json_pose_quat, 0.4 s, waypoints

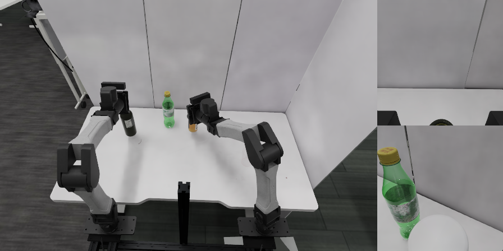R 495 -21 155, 81 47 -35, 50 -87 0, 49. L 472 306 234, 92 0 -39, 0 -100 -1, 26. Camera -290 5 968, 66 -1 -75, 1 -100 2
{"right": {"position": [0.495, -0.021, 0.155], "rotation": [0.148, -0.795, -0.213, -0.549], "gripper": 0.049}, "left": {"position": [0.472, 0.306, 0.234], "rotation": [0.001, -0.834, 0.003, -0.552], "gripper": 0.026}}

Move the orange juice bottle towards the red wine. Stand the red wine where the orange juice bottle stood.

{"right": {"position": [0.494, -0.022, 0.148], "rotation": [0.144, -0.800, -0.215, -0.541], "gripper": 0.032}, "left": {"position": [0.471, 0.306, 0.237], "rotation": [0.001, -0.832, 0.003, -0.556], "gripper": 0.000}}
